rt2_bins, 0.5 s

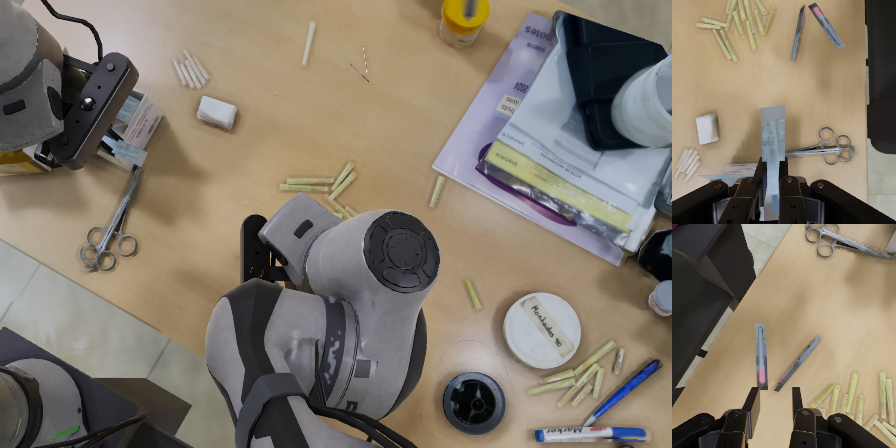R 307 66 154, -14 30 -94, 87 49 3, 30. L 352 336 220, 0 -22 -98, -100 0 0, 13. Camera 240 -39 1095, 18 10 -98, 48 -87 0

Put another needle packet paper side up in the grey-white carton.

0 108 127 94 83 114 141 168 135 177 104 152 128 128 254
